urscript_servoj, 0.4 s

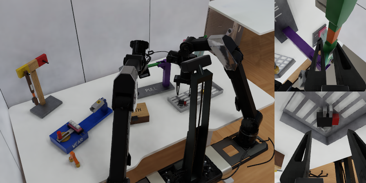R joints 27 117 -97 72 10 69, 275 -159 61, -14 13 -98, -68 -73 0, 51. L joints -39 127 -119 29 -2 -112, 435 -35 158, 57 -53 -63, 70 -9 70, 15. Camera -504 504 922, 68 -36 -65, -48 -88 -1
servoj([0.4652, 2.0486, -1.6970, 1.2483, 0.1797, 1.2073]) # right
rq_move(121) # right
servoj([-0.6888, 2.2124, -2.0814, 0.5069, -0.0272, -1.9574]) # left
rq_move(215) # left

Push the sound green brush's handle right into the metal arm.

rq_move(120) # right
servoj([-0.6560, 2.1629, -1.9930, 0.4650, -0.0502, -1.9376]) # left
rq_move(225) # left
